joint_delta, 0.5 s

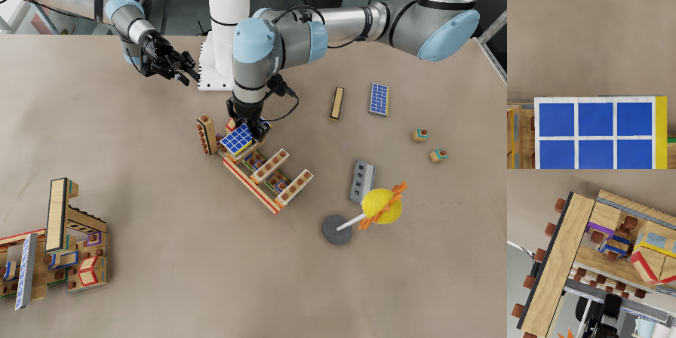R joints -9 -81 97 15 38 166, 248 -119 176, 67 70 -22, -73 60 -32, 43. L joints -28 -136 -94 -84 -109 -200, 406 40 112, 1 0 -100, 76 65 0, 66. Camera 800 5 697, -43 7 -90, 6 100 5

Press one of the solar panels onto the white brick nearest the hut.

R500500500500500500499 L501496511491502499460
